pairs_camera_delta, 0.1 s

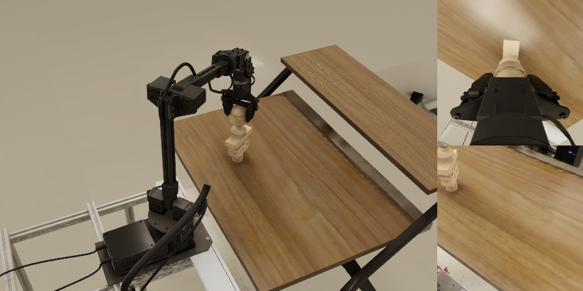R 51 -80 1211, 0 77 64, 88 31 -37, 47. Camera 869, 0 -77 -64

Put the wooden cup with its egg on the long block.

position x=+0 y=+7 z=+5 rotation rx=+0.0 ry=+0.1 rz=+0.1 grip=-11
